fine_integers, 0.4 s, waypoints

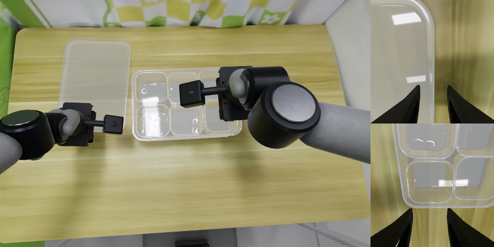R 387 -54 151, 0 1 -100, 100 2 0, 38. L 368 293 19, -1 0 -100, -100 7 1, 31. Camera 254 71 623, 20 -6 -98, -5 -100 5
38732,-5368,15133,-21990,-22415,-99,3823,36775,29328,1948,21349,-22941,-26,3070

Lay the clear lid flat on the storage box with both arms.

38710,-5358,15134,-21988,-22417,-97,3768,36831,29230,1175,21344,-22934,-8,3146
